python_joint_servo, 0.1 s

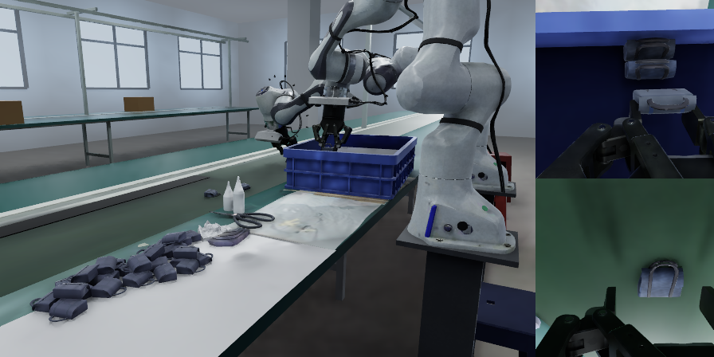R joints 16 67 -20 -52 -13 108 110, 757 -349 47, -9 -52 -85, 99 -17 -1, 71. L joints -45 10 5 -128 13 128 36, 405 13 130, -1 24 -97, 100 8 1, 40. Camera -114 1270 335, 51 -83 -22, -85 -52 0
right.servo_j([0.279, 1.175, -0.347, -0.907, -0.233, 1.882, 1.926])
right.gripper.move(0.071)
left.servo_j([-0.783, 0.175, 0.080, -2.236, 0.222, 2.242, 0.625])
left.gripper.move(0.040)

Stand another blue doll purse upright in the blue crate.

right.servo_j([0.289, 1.176, -0.363, -0.897, -0.268, 1.861, 1.938])
right.gripper.move(0.070)
left.servo_j([-0.773, 0.170, 0.077, -2.255, 0.185, 2.275, 0.642])
left.gripper.move(0.000)
